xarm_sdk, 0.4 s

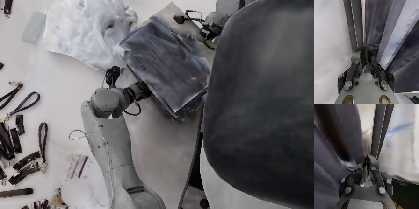R 211 -330 71, 41 55 -72, -42 -59 -69, 0. L 318 -178 70, -40 -59 -71, -38 -59 71, 0. Camera 217 62 944, 6 -21 -98, -96 -27 0
right.set_servo_cartesian([211.0, -330.1, 70.8, -136.4, -0.5, -35.9])
right.set_gripper_position(0)
left.set_servo_cartesian([317.8, -178.5, 69.6, 134.9, 0.5, -33.5])
left.set_gripper_position(0)

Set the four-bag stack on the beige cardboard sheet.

right.set_servo_cartesian([219.3, -311.3, 77.1, -133.3, -0.3, -34.9])
left.set_servo_cartesian([304.7, -194.0, 77.2, 132.6, -0.1, -34.8])
